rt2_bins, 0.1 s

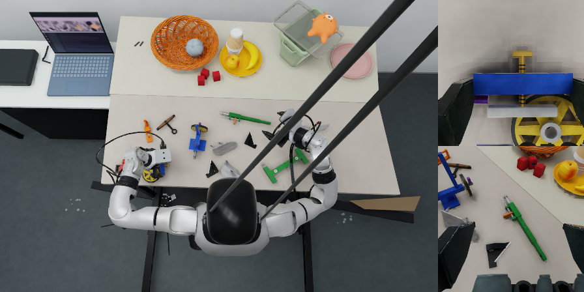R 326 -144 192, 57 66 -49, 77 -64 3, 82. L 215 259 14, 4 -32 -95, -98 -18 2, 76. Camera -37 39 1046, 31 0 -95, 1 -100 1

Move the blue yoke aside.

0 128 128 128 128 128 128 0 130 133 139 128 127 137 145
